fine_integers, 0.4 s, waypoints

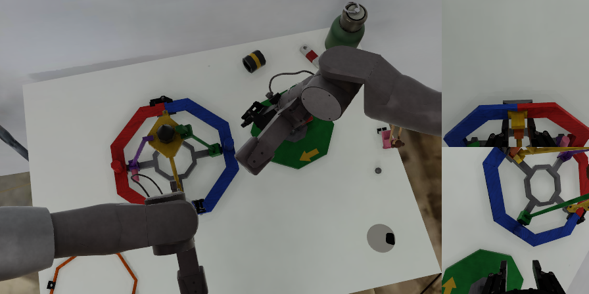R 447 -97 116, 14 36 -92, 77 55 33, 37. L 339 73 47, 26 -1 -97, 0 100 -1, 25. Camera 156 33 960, 31 -6 -95, -21 -98 0
44707,-9701,11577,-13482,-27348,-6086,3663,33851,7303,4745,24,28789,-117,2549

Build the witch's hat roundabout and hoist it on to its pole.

44695,-9704,11568,-13485,-27348,-6083,3750,32805,7370,8429,56,28825,-140,2966
